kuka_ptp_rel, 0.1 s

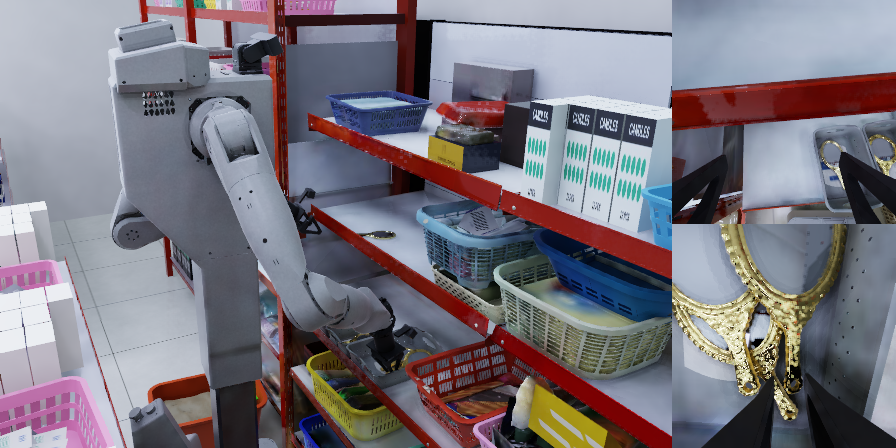R joints -11 -47 56 91 -76 -39 -33, 424 -242 26, 25 4 -97, 21 -98 1, 24. L joints -38 5 4 -136 5 46 0, 364 254 309, 78 1 -62, 0 -100 -1, 89. Camera -302 -1632 1050, 35 87 -34, 93 -37 0

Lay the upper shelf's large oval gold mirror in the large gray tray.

R: PTP_REL {A1 -0.02, A2 -0.42, A3 -0.04, A4 0.98, A5 0.95, A6 0.55, A7 0.46}
R: GRIP(24.4)
